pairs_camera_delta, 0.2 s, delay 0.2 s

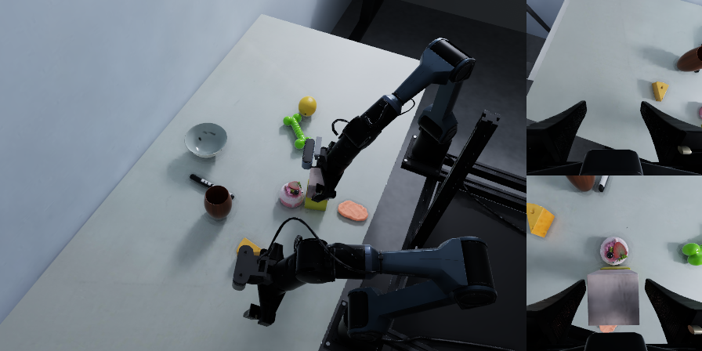R 148 17 1188, -34 51 79, 17 -79 59, 98. L -19 240 921, -47 46 75, 16 -80 58, 92. Camera 1064, 0 -59 -81

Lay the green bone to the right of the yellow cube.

R: position x=+5 y=-13 z=-19 rotation rx=+0.0 ry=-0.7 rz=+0.2 grip=+2 | L: position x=+0 y=+0 z=+0 grip=-1
